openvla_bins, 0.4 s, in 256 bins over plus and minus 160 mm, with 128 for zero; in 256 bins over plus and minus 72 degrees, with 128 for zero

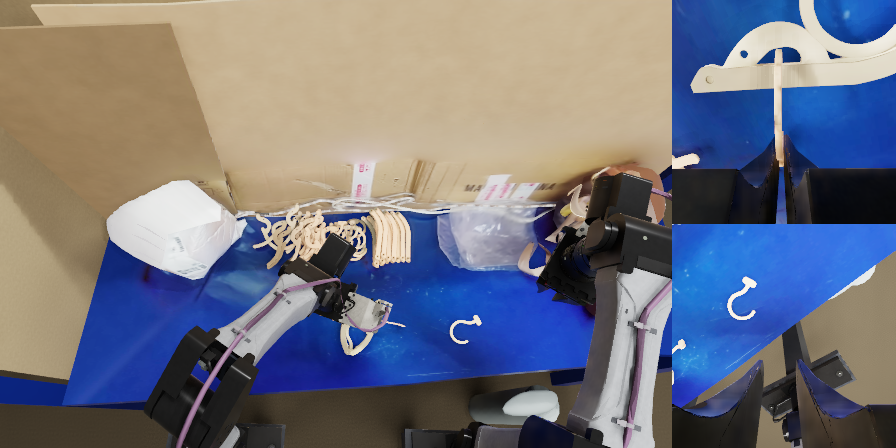R 358 109 701, 19 23 95, 82 49 -29, 22. L -20 167 909, 30 37 88, -36 90 -25, 2. Camera 921, 1 -42 -91

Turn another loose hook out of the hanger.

137 132 122 131 132 129 65 142 117 122 118 156 121 0
